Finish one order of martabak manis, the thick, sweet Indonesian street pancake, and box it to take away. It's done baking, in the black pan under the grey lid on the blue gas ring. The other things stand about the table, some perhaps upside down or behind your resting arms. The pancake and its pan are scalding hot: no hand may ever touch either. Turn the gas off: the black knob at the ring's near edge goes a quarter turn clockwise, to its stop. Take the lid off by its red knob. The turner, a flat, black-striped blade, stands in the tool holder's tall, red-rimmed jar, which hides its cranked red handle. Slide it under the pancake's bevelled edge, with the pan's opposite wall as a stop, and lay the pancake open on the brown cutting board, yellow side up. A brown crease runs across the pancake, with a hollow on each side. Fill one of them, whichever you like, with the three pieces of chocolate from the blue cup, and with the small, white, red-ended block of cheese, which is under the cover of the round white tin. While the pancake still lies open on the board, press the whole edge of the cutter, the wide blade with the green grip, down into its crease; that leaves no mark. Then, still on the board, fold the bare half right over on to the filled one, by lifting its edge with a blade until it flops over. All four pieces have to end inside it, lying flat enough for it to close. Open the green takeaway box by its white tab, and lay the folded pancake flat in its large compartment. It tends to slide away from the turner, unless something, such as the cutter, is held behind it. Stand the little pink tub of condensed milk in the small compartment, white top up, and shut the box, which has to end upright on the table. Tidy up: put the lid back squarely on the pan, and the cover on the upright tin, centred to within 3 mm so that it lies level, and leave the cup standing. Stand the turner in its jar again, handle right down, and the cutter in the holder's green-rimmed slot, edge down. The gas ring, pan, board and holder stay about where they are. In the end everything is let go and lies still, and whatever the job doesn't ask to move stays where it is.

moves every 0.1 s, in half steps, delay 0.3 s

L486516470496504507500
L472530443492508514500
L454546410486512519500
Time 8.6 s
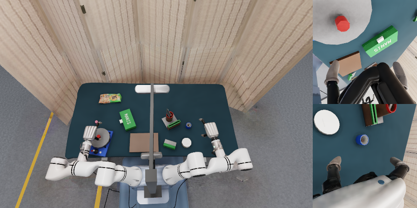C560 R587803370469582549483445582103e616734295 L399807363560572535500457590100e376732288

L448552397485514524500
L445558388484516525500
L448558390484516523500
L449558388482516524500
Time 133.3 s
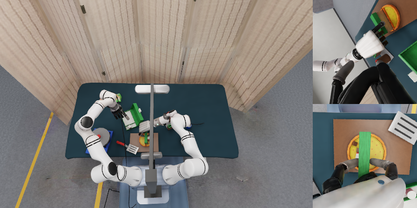C560 R482830363506595470400505495021e539730350 L451788381586544474472582550044e411704334

hold
hold
hold
hold
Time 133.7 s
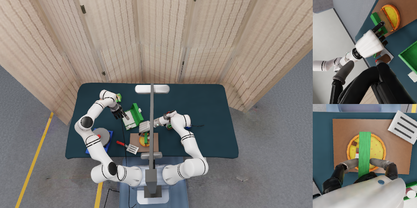C560 R482830363506595471400505495021e540729350 L451788381586544474472582550044e411704334

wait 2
R498500499502502501490
hold
R498500499503502499490
hold
R499500502503502499490
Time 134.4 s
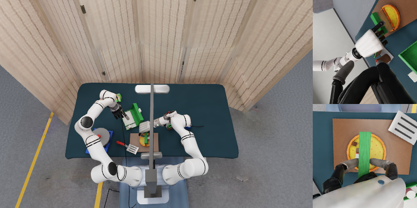C560 R482830363506596471400504495021e540729350 L451788381586544474472582550044e411704334

hold
R499500502503500499490
hold
hold
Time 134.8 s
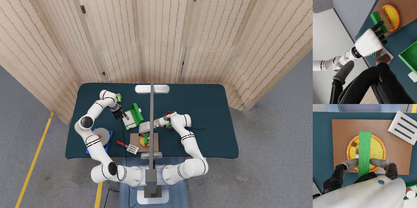C560 R482830362506596473400505496021e540728350 L451788381586544474472582550044e411704334

hold
R501502503
R501504503
R501504503
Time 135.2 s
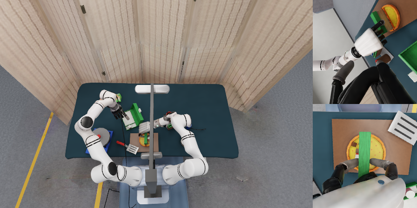C560 R482830362506596474400505495021e540728350 L451788381586544474472582550044e411704334

R500500500
hold
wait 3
R499502502
R501502503
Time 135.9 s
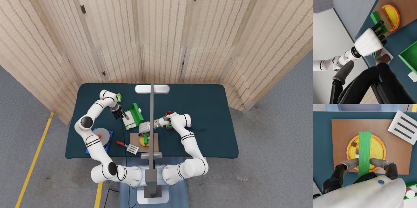C560 R482830362506596474400505496021e540728350 L451788381586544474472582550044e411704334

R501502503
R502504504
R503504502
R503504502
R502500501
R503498499
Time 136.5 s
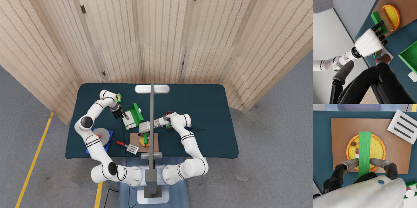C560 R482830363506596474400505495021e540728350 L451788381586544474472582550044e411704334

R504498500498506499490
R503498499498514499490
R503498499500520500490
R503498499500526500490
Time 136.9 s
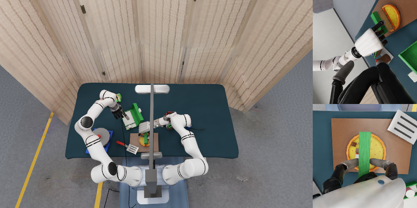C560 R482830363506596474400505497021e540727350 L451788381586544474472582550044e411704334

R503498499497528501490
R504500500497528501490
R503498502497528501490
R503498502497530501490
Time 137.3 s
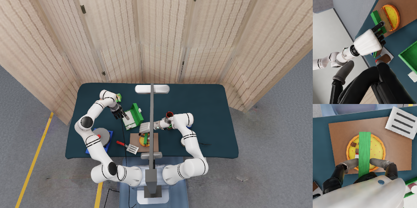C560 R483830362502596473401505512021e544723351 L451788381586544474472582550044e411704334

R502498501497524501490
R503498499496522502490
R502488501499512502490
R499476502497504501490
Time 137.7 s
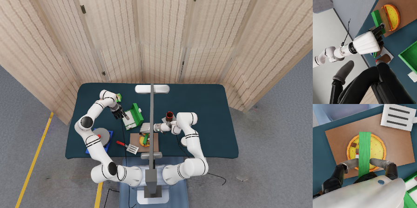C560 R483830362497596473404505529021e548721351 L451788381586544474472582550044e411704334

R506470501501498506490
R517472496505496510490
R543490487508498521490
R557500484511500528490
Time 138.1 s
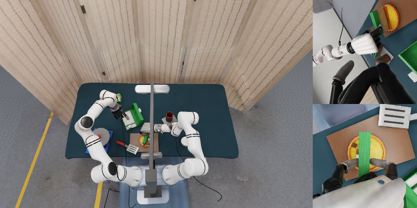C560 R484827361495596473405504532021e551721351 L451788381586544474472582550044e411704334

R544506485506502520490
R533502485506500518490
R532500487507500519490
R536504487504500517490
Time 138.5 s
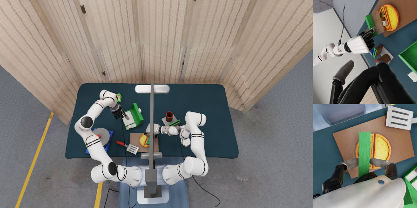C560 R493826358482596478406489531021e562725351 L451788381586544474472582550044e411704334

R526502488505500515490
R516500493504500509490
R511500493502500508490
R512498496504500509490
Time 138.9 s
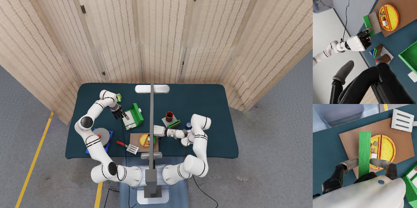C560 R499827356471594483407477530021e570732349 L451788381586544474472582550044e411704334

R516502493502500508490
R513500494503500507490
R513500494503500507490
R513500494502500508490
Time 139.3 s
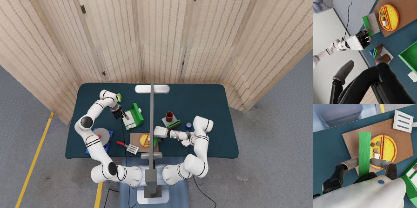C560 R502827355467593485408472529021e574737347 L451788381586544474472582550044e411704334

R509500496501500506490
R502498497
hold
hold
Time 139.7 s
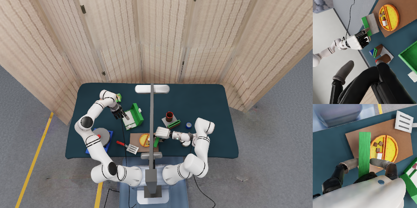C560 R505827354463592486410468529021e576739346 L451788381586544474472582550044e412704334

hold
L495512492507510516500
L491524485513518529500
L488532474520528540500
L481540470524534548500
L481540462529544541500
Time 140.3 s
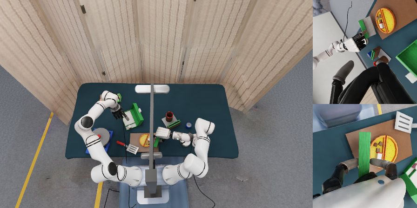C560 R504827354463592487410468529021e576740346 L450791380580554472467577555044e413701334

L478538460529550532500
L474538465530554521500
L477536476530556516500
L471552508529554511496
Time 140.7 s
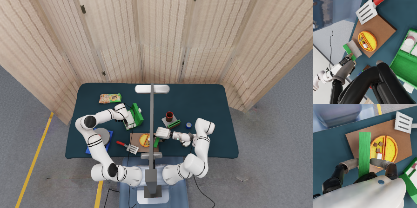C560 R504827354463592487410468529021e576740346 L446799372552579468465554577044e417695332

L470570540527554505500
L447602509528552496500
L428624467530548490500
L446604394532546475500e323658350
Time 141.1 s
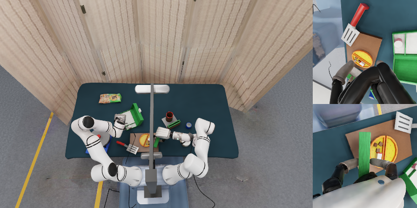C560 R504827354463592487410468529021e576740346 L441809376534590471496532595044e409701330

L475580336539550460500e329648267
L495566337536546454500e369632261
L507564344535546451500e410624281
L509554364525538464500e444594329
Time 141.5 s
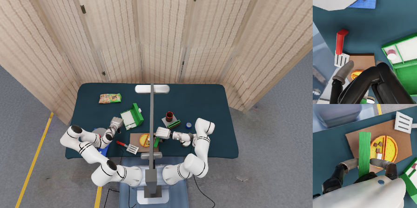C560 R504827354463592487410468529021e576740346 L432823370536591479520515597044e390720320

L509548376514532478500e466566373
L509540398505524489500e482542416
L503526443499512497500e495520459
L502506489
